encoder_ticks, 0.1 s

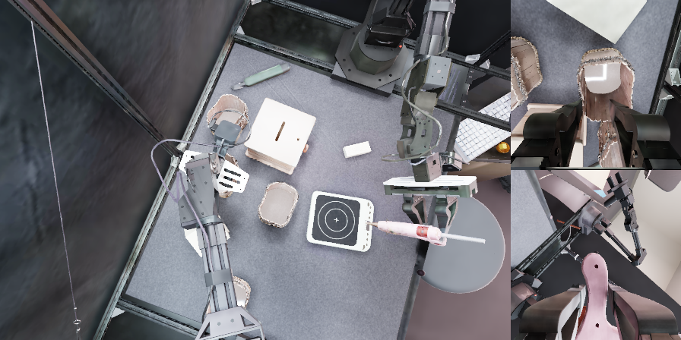R joints 12 -5 22 87 21 141, -177 25 305, -53 78 -32, -61 -8 79, 22. L joints 33 27 -18 -6 73 35, 273 36 136, 0 -17 -99, 100 0 0, 32. Camera 135 148 914, 7 -20 -98, -94 -35 0
2179,1987,2301,3039,2285,3648,22,2422,2358,1841,1984,2876,2449,32

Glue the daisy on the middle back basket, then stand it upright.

2179,1987,2301,3039,2285,3648,0,2449,2406,1776,1984,2894,2458,33
